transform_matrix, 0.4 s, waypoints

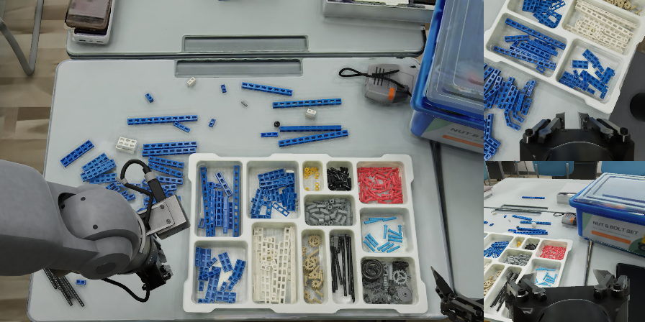R 302 -317 138, 79 22 -56, 26 -97 -2, 88. L 314 120 60, 7 -16 -99, -90 -43 0, 19. Camera 111 2 997, 38 0 -93, 0 -100 0
right matrix: 0.549 0.258 0.795 0.302 0.129 -0.966 0.224 -0.317 0.826 -0.021 -0.564 0.138; gripper: 0.088
left matrix: 0.420 -0.904 0.073 0.314 -0.891 -0.427 -0.156 0.120 0.172 0.001 -0.985 0.060; gripper: 0.019

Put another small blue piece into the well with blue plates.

left matrix: 0.500 -0.866 0.001 0.322 -0.866 -0.500 0.002 0.229 -0.001 -0.002 -1.000 0.045; gripper: 0.020
